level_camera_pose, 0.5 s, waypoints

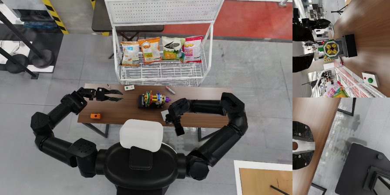R 163 1254 273, 0 100 -1, -95 0 -30, 20. L -179 1138 431, 93 36 4, 3 -19 98, 23. Camera 1327, -1 94 35, 100 1 0
R541814318500600499405500470020 L455785358593536504503481598023

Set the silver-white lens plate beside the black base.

R507818320500600498409499458000
